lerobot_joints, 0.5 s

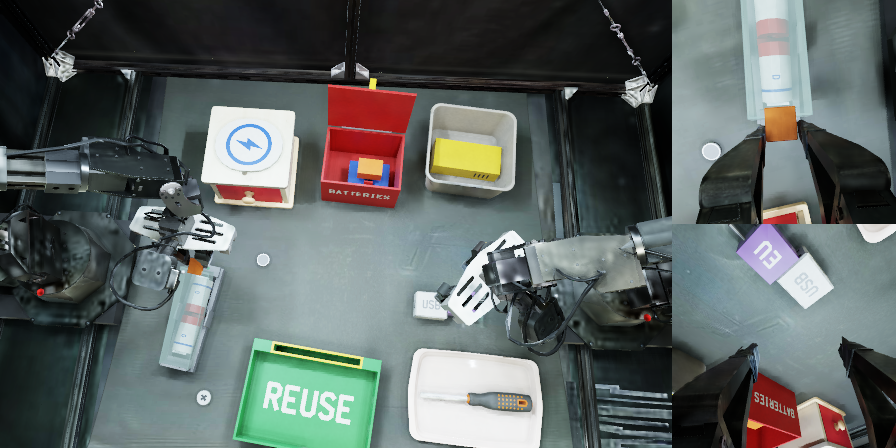R joints 9 -17 41 -8 54 -124, -19 -178 130, 8 21 -98, -74 67 8, 61. L joints 16 -13 44 -17 65 123, 6 238 97, -30 6 -95, 19 98 0, 23. Camera -182 12 923, 30 0 -95, 4 -100 1
{"right_j1.pos": 8.6, "right_j2.pos": -16.5, "right_j3.pos": 41.2, "right_j4.pos": -8.1, "right_j5.pos": 53.9, "right_j6.pos": -124.1, "right_grip.pos": 84, "left_j1.pos": 15.6, "left_j2.pos": -12.8, "left_j3.pos": 44.2, "left_j4.pos": -16.6, "left_j5.pos": 65.5, "left_j6.pos": 123.3, "left_grip.pos": 32}

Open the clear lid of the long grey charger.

{"right_j1.pos": 26.6, "right_j2.pos": -19.9, "right_j3.pos": 49.1, "right_j4.pos": -13.6, "right_j5.pos": 49.6, "right_j6.pos": -117.4, "right_grip.pos": 85, "left_j1.pos": -0.8, "left_j2.pos": -22.2, "left_j3.pos": 42.3, "left_j4.pos": -3.4, "left_j5.pos": 68.9, "left_j6.pos": 108.3, "left_grip.pos": 23}
